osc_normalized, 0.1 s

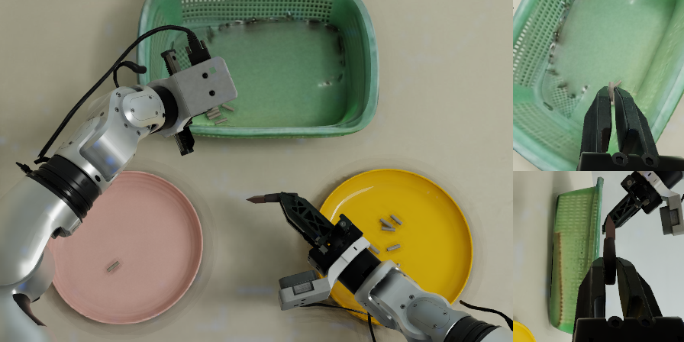R 305 -29 98, 63 78 -6, 6 2 100, 11. L 432 74 99, 53 -46 -71, -83 -47 -31, 6. Camera 81 -18 927, 30 3 -95, 11 -99 0

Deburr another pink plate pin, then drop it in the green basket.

[0.004, -0.003, 0.000, -0.005, -0.005, 0.003, 1.00, -0.003, -0.003, -0.002, -0.002, -0.004, -0.003, 0.54]
